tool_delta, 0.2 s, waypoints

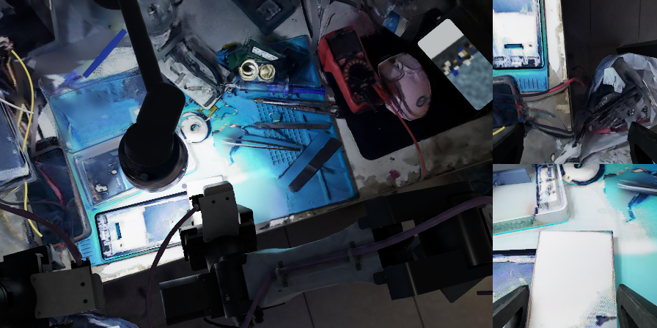R -57 846 124, -25 66 71, 96 11 25, 61. L -252 740 -5, 23 97 6, 22 1 -98, 71. Camera 875, 0 97 23, 100 0 0

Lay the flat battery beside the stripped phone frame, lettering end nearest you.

R495518509493502491493 L500500500500500500499
